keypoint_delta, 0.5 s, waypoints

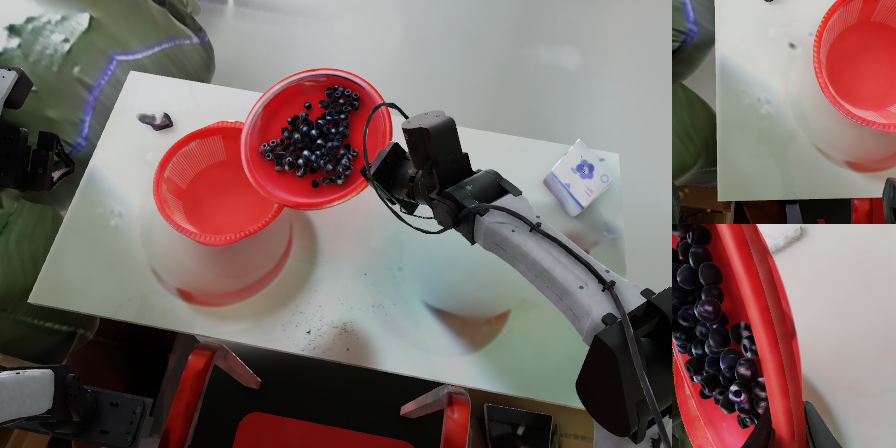R 72 708 429, -49 68 55, 66 70 -27, 12. L -374 553 347, 10 89 44, 98 -2 -17, 98. Camera 857, 2 90 43, 100 -2 0

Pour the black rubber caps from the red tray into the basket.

R472468520509489515492474525 L500500500
